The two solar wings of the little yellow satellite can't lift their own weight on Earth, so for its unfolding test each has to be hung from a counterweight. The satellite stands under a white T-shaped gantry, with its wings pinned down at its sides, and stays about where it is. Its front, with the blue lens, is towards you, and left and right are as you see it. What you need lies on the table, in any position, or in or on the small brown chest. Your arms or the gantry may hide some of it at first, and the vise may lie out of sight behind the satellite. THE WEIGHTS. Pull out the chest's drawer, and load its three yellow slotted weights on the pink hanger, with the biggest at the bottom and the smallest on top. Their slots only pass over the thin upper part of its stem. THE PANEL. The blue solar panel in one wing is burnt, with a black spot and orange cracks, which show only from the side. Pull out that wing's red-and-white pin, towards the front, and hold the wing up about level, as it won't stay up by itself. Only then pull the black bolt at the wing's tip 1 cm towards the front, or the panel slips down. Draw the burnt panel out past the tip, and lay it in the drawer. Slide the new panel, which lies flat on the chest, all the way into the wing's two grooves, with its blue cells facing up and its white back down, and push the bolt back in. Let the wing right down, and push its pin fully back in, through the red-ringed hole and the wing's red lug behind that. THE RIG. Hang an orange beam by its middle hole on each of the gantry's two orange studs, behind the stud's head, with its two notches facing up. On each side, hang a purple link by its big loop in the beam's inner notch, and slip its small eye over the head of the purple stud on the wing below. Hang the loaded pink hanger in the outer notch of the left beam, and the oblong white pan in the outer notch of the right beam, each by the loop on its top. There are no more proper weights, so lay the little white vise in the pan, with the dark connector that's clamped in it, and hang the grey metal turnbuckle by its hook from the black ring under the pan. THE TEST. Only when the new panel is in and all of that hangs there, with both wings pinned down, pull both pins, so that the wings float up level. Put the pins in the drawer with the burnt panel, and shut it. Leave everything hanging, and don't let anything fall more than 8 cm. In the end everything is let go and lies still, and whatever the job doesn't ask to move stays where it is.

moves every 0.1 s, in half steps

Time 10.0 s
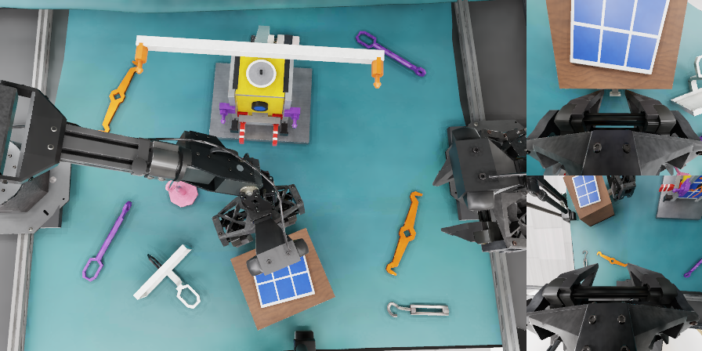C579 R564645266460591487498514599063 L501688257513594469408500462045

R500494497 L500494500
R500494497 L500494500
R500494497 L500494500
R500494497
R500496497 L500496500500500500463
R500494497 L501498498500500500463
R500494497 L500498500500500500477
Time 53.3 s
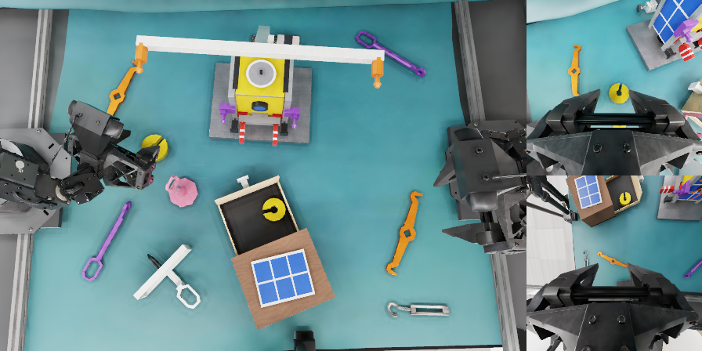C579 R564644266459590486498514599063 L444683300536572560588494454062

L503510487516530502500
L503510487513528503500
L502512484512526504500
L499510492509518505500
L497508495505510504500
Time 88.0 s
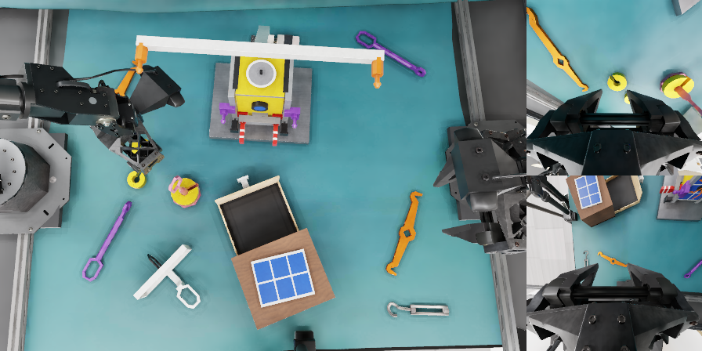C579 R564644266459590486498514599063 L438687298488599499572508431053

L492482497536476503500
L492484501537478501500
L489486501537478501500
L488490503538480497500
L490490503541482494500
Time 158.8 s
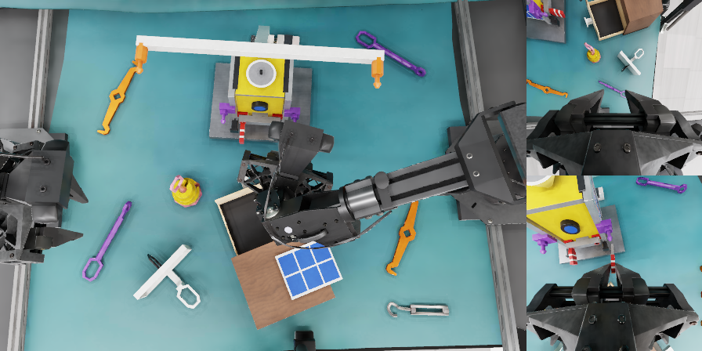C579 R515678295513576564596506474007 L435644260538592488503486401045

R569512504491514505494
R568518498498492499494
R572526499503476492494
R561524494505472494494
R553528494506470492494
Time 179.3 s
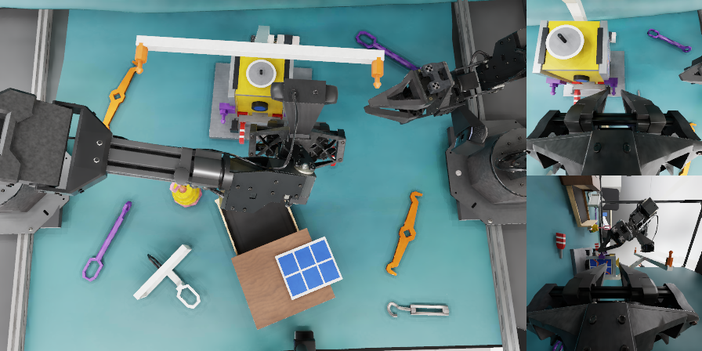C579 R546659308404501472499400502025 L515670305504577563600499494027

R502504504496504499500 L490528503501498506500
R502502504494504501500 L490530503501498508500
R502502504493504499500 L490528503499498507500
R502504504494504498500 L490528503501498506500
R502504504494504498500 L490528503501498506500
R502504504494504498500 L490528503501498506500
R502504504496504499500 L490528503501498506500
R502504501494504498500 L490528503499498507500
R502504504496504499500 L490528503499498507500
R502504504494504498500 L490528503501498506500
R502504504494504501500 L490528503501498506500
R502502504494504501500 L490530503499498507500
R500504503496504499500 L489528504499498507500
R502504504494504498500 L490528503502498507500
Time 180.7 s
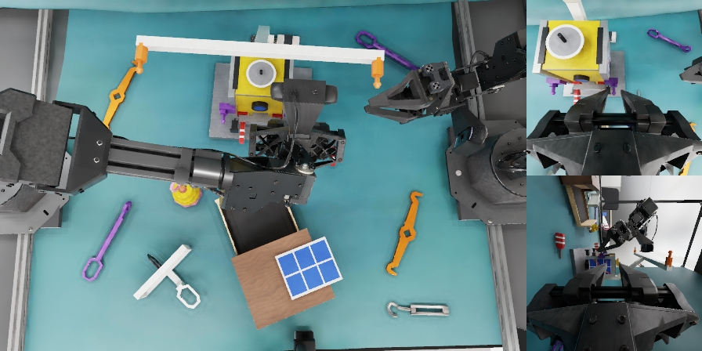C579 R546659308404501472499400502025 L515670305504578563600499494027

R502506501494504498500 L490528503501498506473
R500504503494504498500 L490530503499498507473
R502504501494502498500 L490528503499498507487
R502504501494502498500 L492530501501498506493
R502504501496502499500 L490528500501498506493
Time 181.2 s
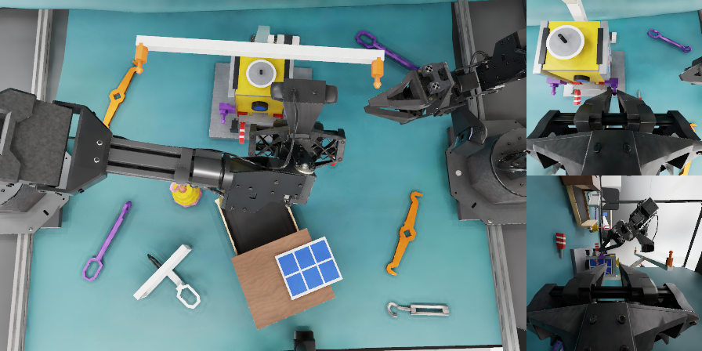C579 R546659308404501472499400502025 L515670305504577563600499494008

R502502504493504499500 L489530501499498507493
R502502501493504499500 L490528500499498507493
R502504504494504498500 L490530503499498507493
R500504503494504498500 L490530500499498507493
R500502503496502499500 L490528503501498506493
R502502501493504499500 L490530503499498507493
R502502501493502499500 L490528503499498507493
R502502501494502501500 L492528501501498506493
R500504503496504499500 L490530503501498506493
R502504501494504498500 L492530501499498507493
R500504503494504498500 L490530500499498507493
R502504501 L492530501501498506493
R502504501493502499500 L490528500501498506493
L492530501501498506493
R502504501494502498500 L490530503499498507493
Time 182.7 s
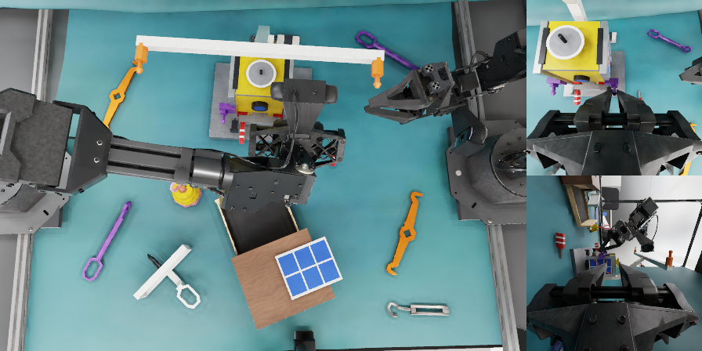C579 R546659308404501472499400502025 L515670305504577563600499494008

R502504501496502499500 L490530503499498507493
R500504503496504499500 L490530500499498507493
R502504504496504499500 L492526501501498506493
R500504503494504498500 L490528503501498506493
R502502504496504499500 L490530500499498507493
R500504503496502499500 L490528500499498507493
R500502503494502501500 L490530500499498507493
R502502501493502499500 L492530501501498506493
R500504503496504499500 L490530503501498506493
R502504504494504498500 L490530500499498507493
R500504503494504498500 L490528500501498506493
R502504501494502498500 L497520500500498490493
R502504501494502498500 L506508499498498473493
R500504503 L510506500497500462493
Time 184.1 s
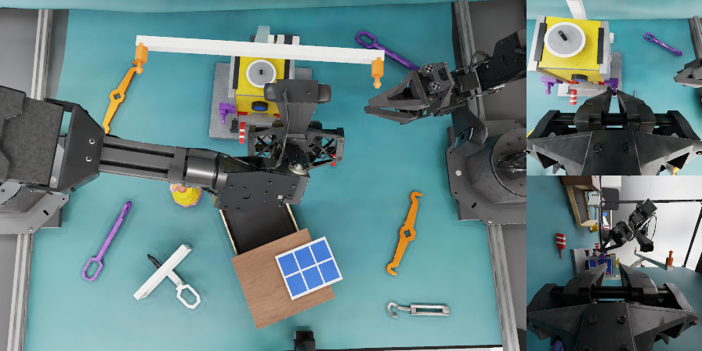C579 R546659308404501472499400502025 L517670305512577563599488495008

R502504504496504499500 L511506499495500458493
R502504504496504499500 L512506497496500456493
R502504504496504499500 L510506497498502458493
R502504504496504499500 L508506496498502460493
R502504504496504499500 L507506495498502460493
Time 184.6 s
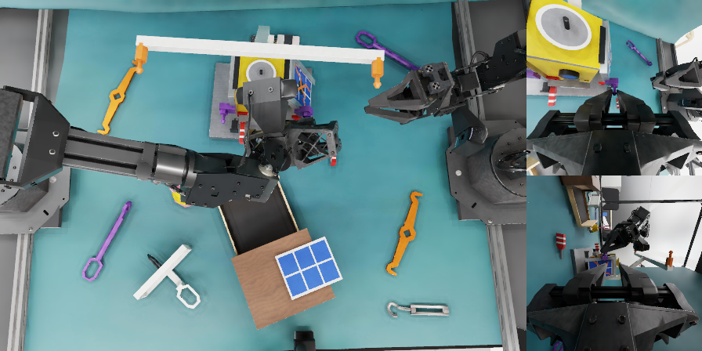C579 R546659308404501472499400502025 L520667305539569561588453496008

R501504506496504499500 L507504495498504460493
R502504504 L505506494500504462493
R502504504496504499500 L504504495500504462493
R500504503496504499500 L502506494499504463493
R502504504496504499500 L502504494500504462493
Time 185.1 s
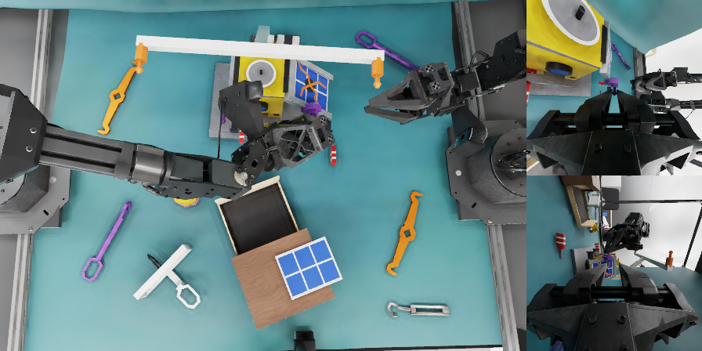C579 R546659308404501472499400502025 L523663305561552560566425498008

R502504504496504499500 L501502496500504462493
R502504504496504499500 L499502494501504463493
R500504503496502499500 L497506498502504466493
R502504504496504499500 L497512495502504466493
R502502504496504499500 L495516496502504466493
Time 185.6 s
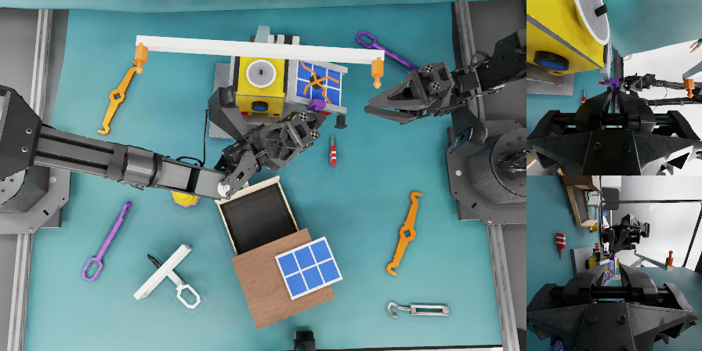C579 R546659308404501472499400502025 L524658305575529559536407500008

R502504504496504499500 L492516497503502464493
R502504504496504499500 L491516498505502465493
R502504504496504499500 L490514497505502465493
R500504503493504499500 L490514497503502464493
R502504504493504499500 L491524495505502481493
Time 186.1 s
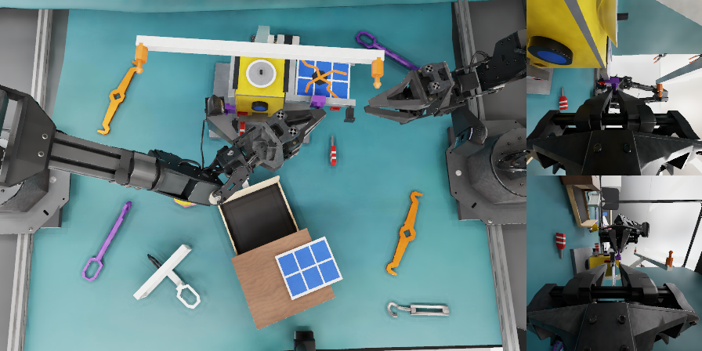C579 R546659308404501472499400502025 L523654305581504559503400502008

R502502504496504499500 L492530497
R500504503494502498500 L492534497503500505493
R500504503494502498500 L493534499502500507493
R502504504496504499500 L492536497504500508493
R502504501496504499500 L493536499502500507493
R500504503496504499500 L494534498502500507493
R502504504496504499500 L492536497501500508493
R502504501496502499500 L492536497501500508493
R500502503496502499500 L493536499501500508493
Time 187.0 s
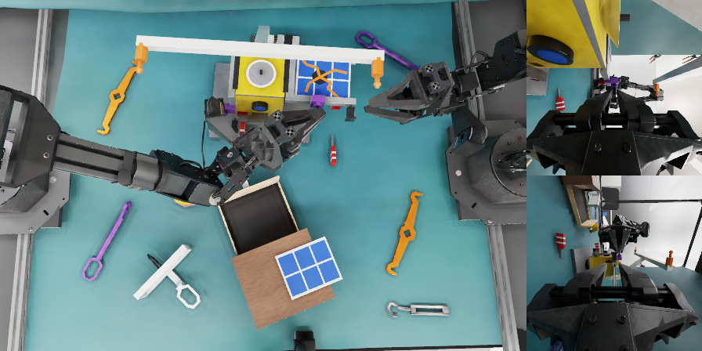C579 R546659308404501472499400502025 L523653305581501559501400501008

R502504501496502499500 L493536499501500508493
R502504501494504498500 L493536499501500508493
R502504504496504499500 L492536497501500508493
R502504504494504501500 L492536497501500508493
R502502501494504501500 L493536499501500508493
R502502504493504499500 L493532499502500507493
R500504503494502498500 L492534501502500507493
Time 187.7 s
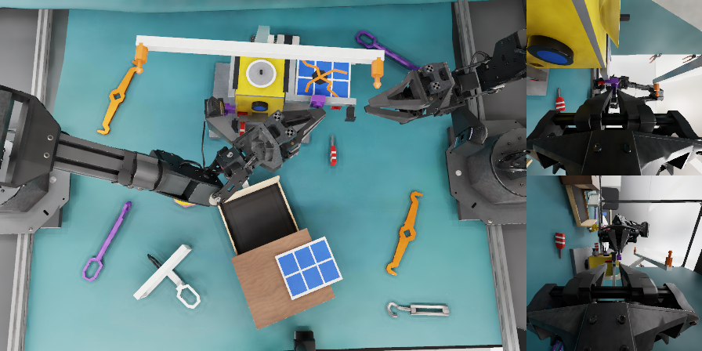C579 R546659308404500472499400502025 L523653305581500559500400500008

R500504503494502498500 L494534498501500508493
R500504503494504498500 L493532499501500508493
R502504504496504499500 L493534499501500508493
R502502504496504499500 L493534499501498508493
R500504503496502499500 L493534499501498508493
R500504503496502499500 L493534499501500508493
R500504503496504499500 L493534499501500508493
R500504503496504499500 L494534498501500508493
R497502500496502499511 L493534499501498508493
R490502497497500500511 L493534499501498508493
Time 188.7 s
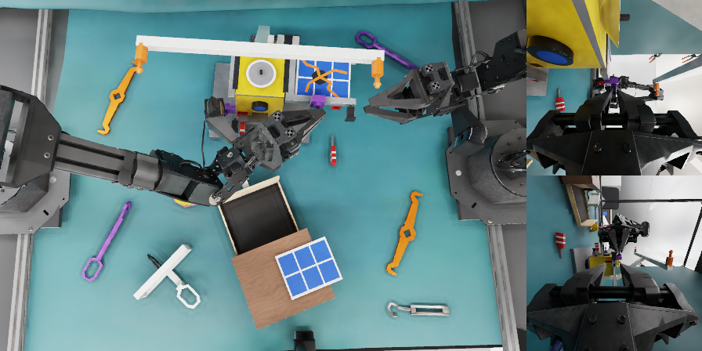C579 R546659308404501473499400502032 L523653305581500559500400500008

R487502494497500500506 L494534498501500508493
R489502494 L493534499501500508493
R487502497 L493536499501498508493
R484502500497502500500 L493534499501498508493
R484500500 L493534499501500508493
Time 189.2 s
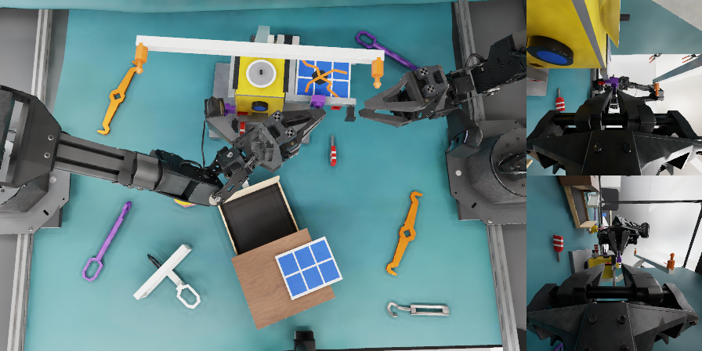C579 R543659307404500472499400502035 L523653305581500559500400500008

R482500501499502502500 L493534499501500508493
R482500501 L494532498499500507493
R483502499 L493534499501498508493
R482502501499502502500 L493534499501498508493
R482502501 L493534499501500508493
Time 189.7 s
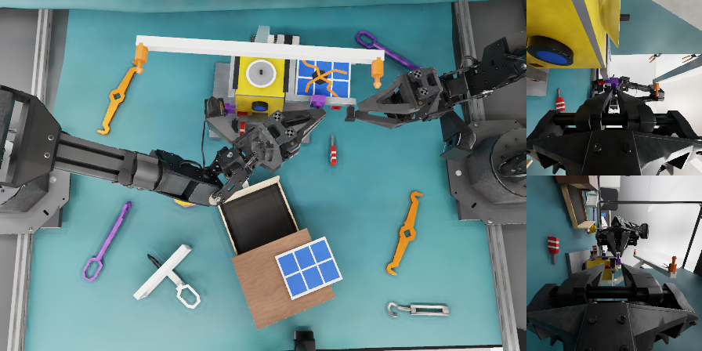C579 R540658306404499472500400501035 L523653305581500559500400500008

R483502502 L493534499501500508493
R482504501 L493534499501498508493
R480504502 L493534499501498508493
R482504501 L493534499501498508493
R483504502 L493534499501500508493
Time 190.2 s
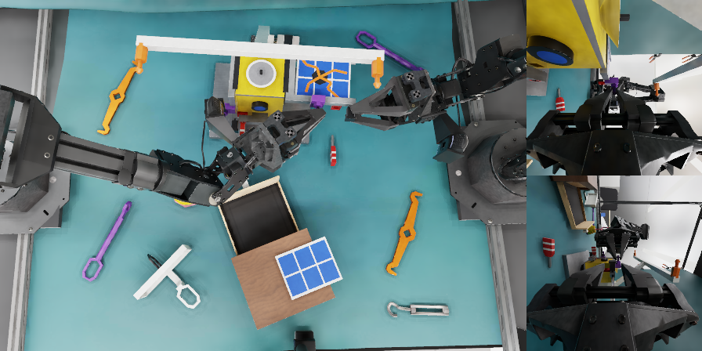C579 R537658305404499472501400501035 L523653305581500559500400500008

R480504502 L493534499501500508493
R483504502 L493534499501498508493
R488504503 L494534498501500508493
R492506504 L493534499501498508493
R493506505 L493534499501498508493
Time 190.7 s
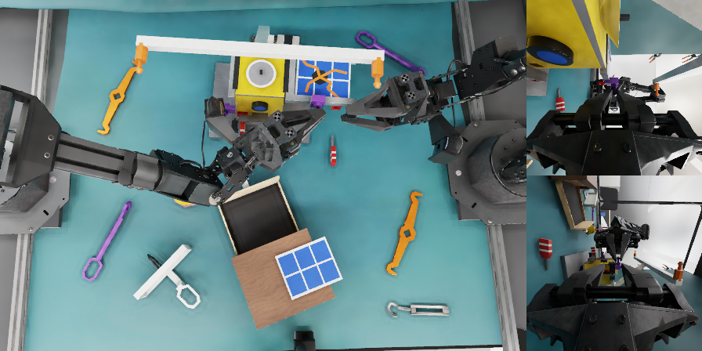C579 R536658304404499472501400501035 L523653305581500559500400500008

R493506505 L493534499501498508493
R495504506 L493534499501500508493
R495504506 L493534499501500508493
R495504503 L493534499501498508493
R496504505 L493534499501498508493
R496504505 L493534499501498508493
R496504505 L493534499501500508493
R495504503 L493534499501500508493
R495504503 L493534499501498508493
R496504505 L493534499501498508493
R496504505 L493532499501500508493
R496504505 L493534499501500508493
R496504505 L493534499501498508493
R496504505 L493534499501498508493
R496504505 L493534499501498508493
R496504505 L493534499501500508493
R496504505 L493534499501500508493
R496504505 L493534499501498508493
R496504505 L493534499501498508493
R496504505 L492532501501498508493
R496504505 L493534499501500508493
R496504505 L493532499499500507493
R496504505497500500472 L493534499501498508493
R496504505497500500472 L494534498501500508493
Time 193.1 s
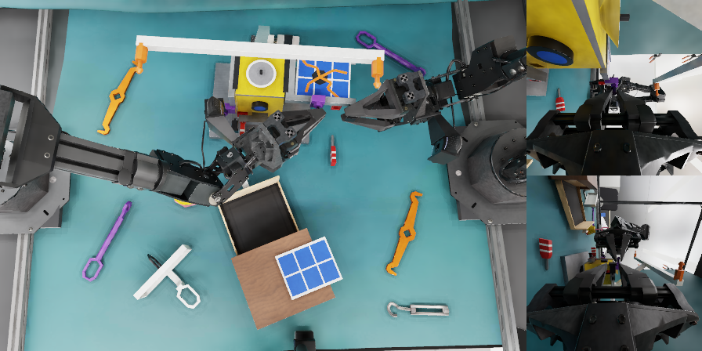C579 R535658304404499471501400501020 L523653305581500559500400500008

R496504505497502500484 L493534499501498508493
R495504506497502500493 L493534499501500508493
R496504505497502500493 L493534499501500508493
R495504506497502500493 L493534499499498507493
R495502506 L492534501501498508493
R495502506 L493534499501498508493
R496502505 L493534499499500507493
R495502506 L493532499501498508493
R496502505 L493534499499500507493
R495502506 L493534499499498507493
R495502506 L493534499499498507493
R495502506 L493534499501500508493
R495502506 L493532499499498507493
R497502508 L493534499501498508493
R496502505 L493534499501498508493
R496502499 L493534499501500508493
R495502493 L493534499501500508493
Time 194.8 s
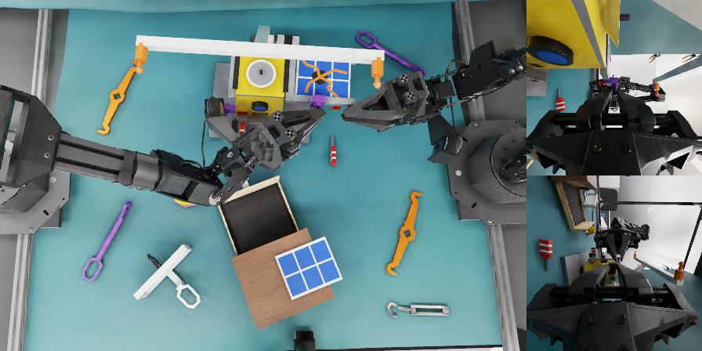C579 R535659304404499471501400501015 L523653304581500559500400500008

R495502493 L493534499499498507493
R496502489 L493534499499500507493
R496502486 L493534499499498507493
R497502482 L493534499501500508493
R495500481 L493534499501500508493
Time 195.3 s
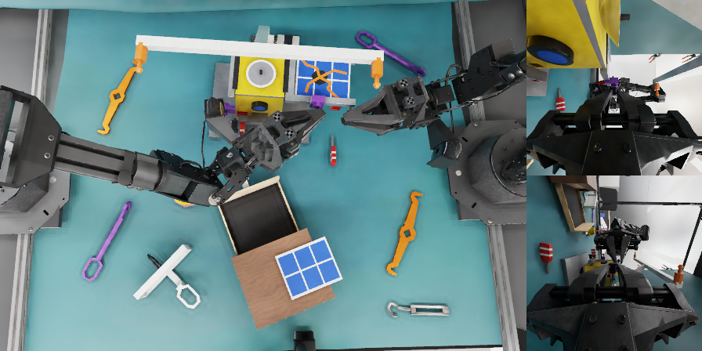C579 R535659302404498472501400501015 L523654304581500559500400500008

R496502486 L493532499499500507493
R497502490 L494534498499500507493
R496500492 L493534499499500507493
R497502490 L493532499499500507493
R499502492 L493532499499498507493
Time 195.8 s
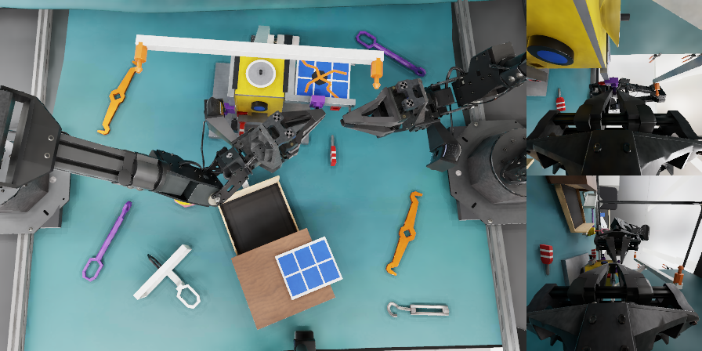C579 R535659302404499473501400501015 L523654304581500559500400499008

R497500490 L494532501499498507493
R497502490 L493532502499498507493
R498500493 L494532501499500507493
R498502496498500499514 L494532501499500507493
R499504502496500499512 L494534501500500510493
R519504508496502499508 L493532499499500507493
R539502515 L494532501499500507493
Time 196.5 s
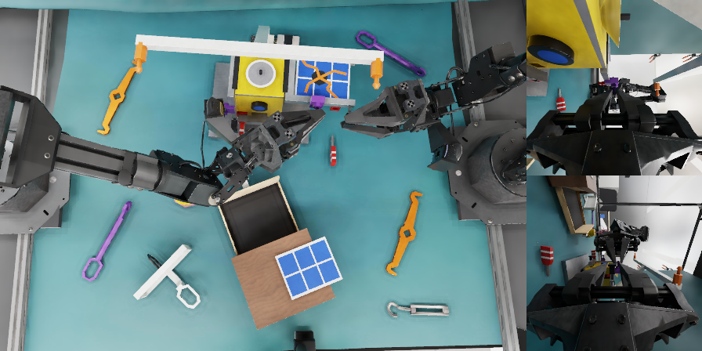C579 R536659302404498472502400501026 L523654304581500559501400499008

R539504534496514499500 L494532501499500507493
R533504542497522498500 L494530498499500507493
R517502552498530499500 L494534498499500507493
R507504565500540500500 L494532498499498507493
R500504564499542502500 L493532499499500507493
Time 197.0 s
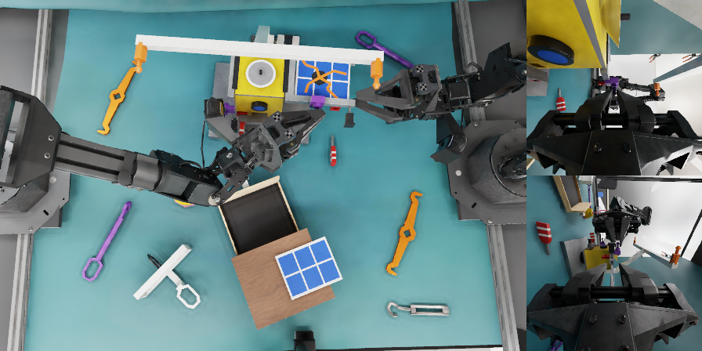C579 R540658313400497491503400500026 L523654304581500559501400499008

R501506560497538500500 L493532499499500507493
R500508538496526499500 L493532499499500507493
R489508520497514498500 L494530501499500507493
R482508506497506498500 L494530501499500507493
R477508500 L494532501499500507493
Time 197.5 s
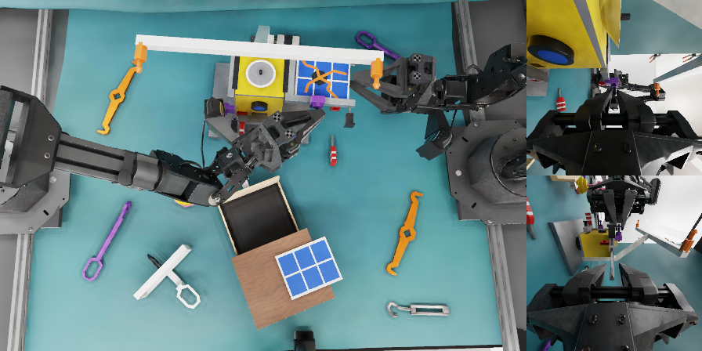C579 R539659320400497506503400499026 L523654304581500559501400499008

R478504503 L494532498499500507493
R482504503 L494530498499498507493
R485504503 L494534498499498507493
R483502505 L493532502499498507493
R482502503 L494532498499500507493
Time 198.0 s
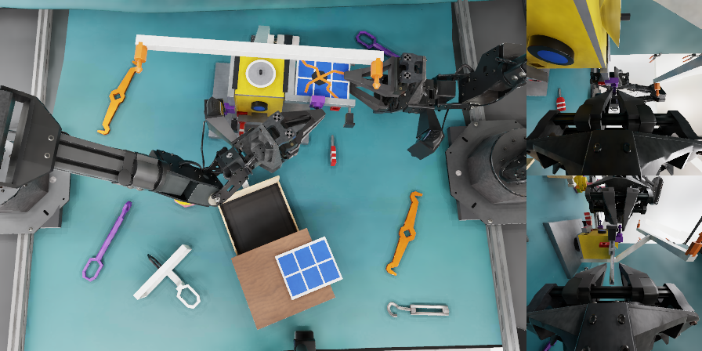C579 R535659320400498506502400499026 L523654304581500559501400499008

R483504502 L493530499499500507493
R489504501 L494532501499498507493
R494504501 L494530501499498507493
R498504503 L493532499499498507493
R498504503 L494532501499498507493
R498504503 L496530499499500507493
R498504503 L494530501499500507493
R498504503 L493532502499498507493
R498504503 L493532499499498507493
R499504502 L493532499499498507493
R498504503 L494530501499500507493
R499504502 L494530501499500507493
L493532499499498507493
R499504502 L494532498499500507493
L493532499499498507493
L494530501499498507493
L493532502499498507493
L496530499499500507493
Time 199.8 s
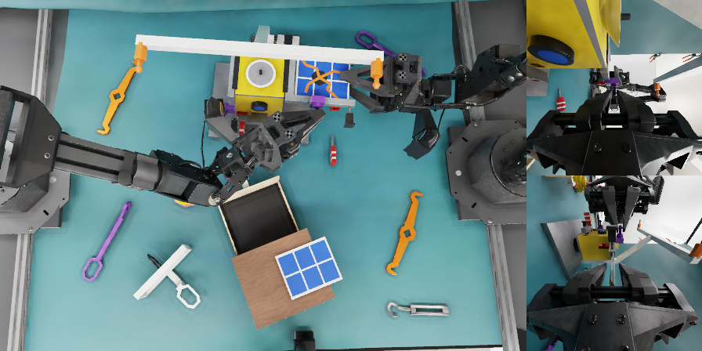C579 R533659320400498506502400500026 L523654304581500559501400500008

R498502503 L493530499499500507493
L493532499499498507493
L494532501499498507493
L493532499499498507493
L494530501499498507493
L494530501499500507493
L494530501499500507493
L493532499499498507493
R500502500500500500474 L493532499499498507493
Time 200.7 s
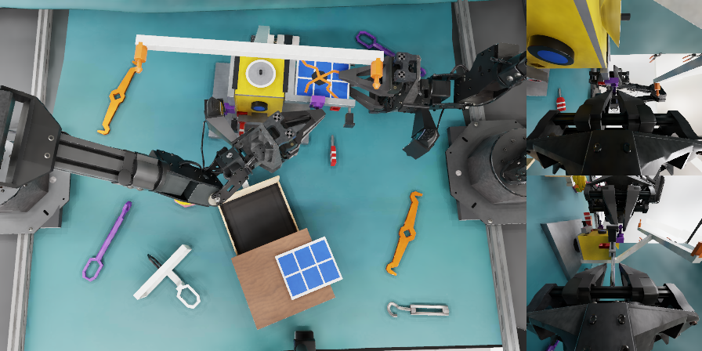C579 R533659320400498506502400501020 L523654304581500559501400500008

R500500500500500500474 L493530499499500507493
R500500500500500500487 L493530499499500507493
L494532501499498507493
L493532499499498507493
L494530501499498507493
L496532499499500507493
L494530498499500507493
L493532499499498507493
L494530501499498507493
L493532499499498507493
L494530501499500507493
L494532501499500507493
L494530501499498507493
L493530499499498507493
L493532499499500507493
L494530501499498507493
L494532501499498507493
L493530499499500507493
L494530498499500507493
L494532501499498507493
L493532499499498507493
L493532499499498507493
L496530499499500507493
L493532499499500507493
L494530501499498507493
L494532501499498507493
R514500501 L493532499499498507493
R527500501 L494530501499498507493
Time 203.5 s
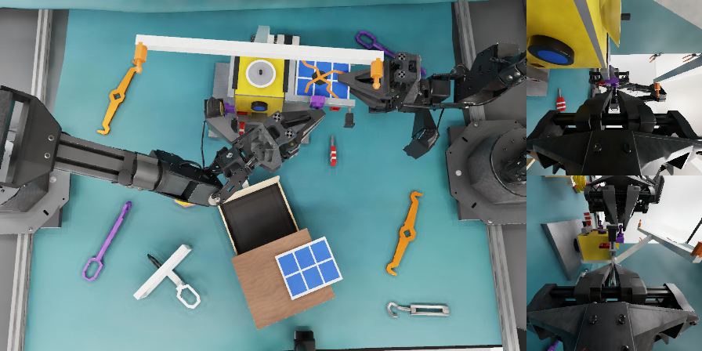C579 R533659320400498506502400500003 L523654304581500559501400500008

R538502500 L494532501499498507493
R545502498 L494530501499500507493
R558502495 L496530499499500507493
R566504494 L494532501499498507493
R572504493 L493532499499498507493
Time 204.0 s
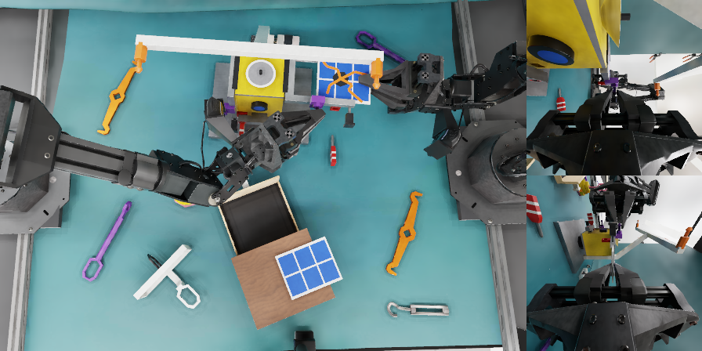C579 R543659320400497505503400500003 L523654304581500559501400499008

R572504493498504499498 L494530501499498507493
R572504493 L494530501499498507493
R572504493 L494532501499500507493
R563504491 L494530501499500507493
R553504491 L493532499499498507493
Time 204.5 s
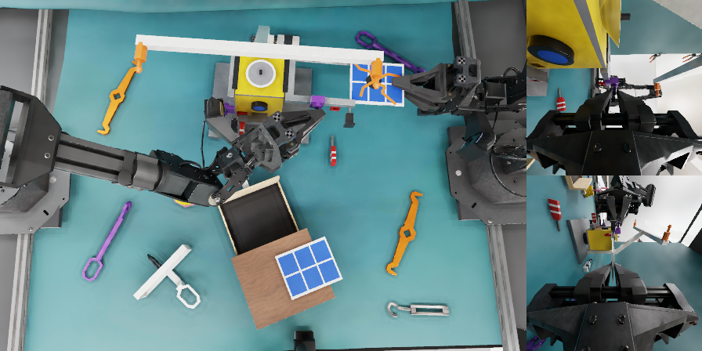C579 R557659319400498506502400499003 L523654304581500559501400499008

R536502493494504501498 L493532499499498507493
R523502490493502499498 L493534502499498507493
R511490486499500504498 L494532501499498507493
R507478485508500509498 L493532502499498507493
R504464485516498515498 L494530501499498507493
